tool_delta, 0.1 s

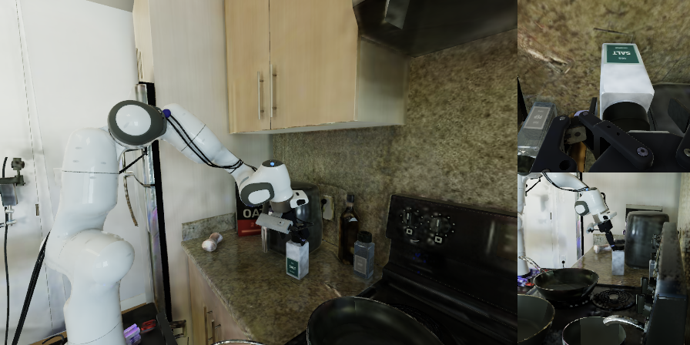R 128 387 811, 25 93 28, -73 -1 68, 88. Camera 530, 0 14 99, 100 2 0

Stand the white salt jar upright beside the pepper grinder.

R491492525502500500501
